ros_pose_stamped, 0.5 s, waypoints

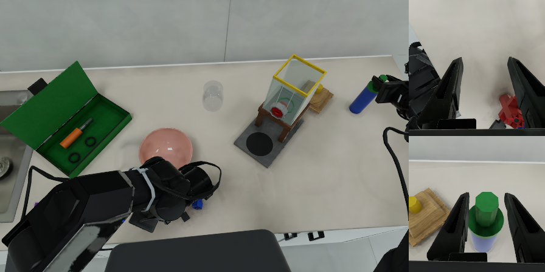R 533 -542 150, 94 -1 -34, -1 -100 0, 31. L 262 127 75, 23 41 -88, 89 -45 2, 45. Camera 98 -2 722, 47 -4 -88, -9 -100 0
right_pose: {position: {x: 0.5330, y: -0.5417, z: 0.1505}, orientation: {x: 0.819, y: -0.003, z: 0.574, w: 0.004}}
right_gripper: {position: 0.0314}
left_pose: {position: {x: 0.2615, y: 0.1272, z: 0.0748}, orientation: {x: -0.825, y: -0.511, z: -0.212, w: 0.120}}
left_gripper: {position: 0.0455}

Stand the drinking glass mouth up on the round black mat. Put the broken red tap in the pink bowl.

right_pose: {position: {x: 0.4986, y: -0.5334, z: 0.1555}, orientation: {x: 0.823, y: -0.007, z: 0.568, w: 0.001}}
right_gripper: {position: 0.0321}
left_pose: {position: {x: 0.2592, y: 0.1023, z: 0.1148}, orientation: {x: -0.874, y: -0.440, z: -0.203, w: 0.043}}
left_gripper: {position: 0.0463}
